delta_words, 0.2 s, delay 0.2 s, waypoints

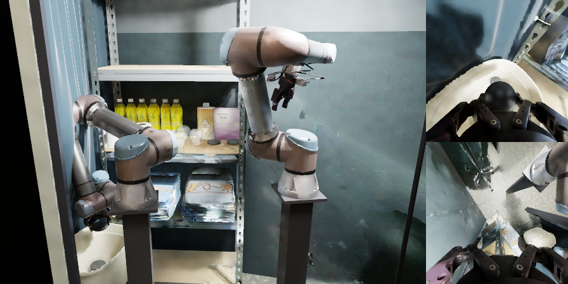R 304 296 1543, -20 97 16, -67 -1 -75, 87. L -558 872 1480, -17 96 22, 80 0 60, 78. Camera 546, 0 28 96, 100 0 0

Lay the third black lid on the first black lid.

R down 1 open 1 L right 95 up 116 away 25 tipaway 1 cw 6 close 40
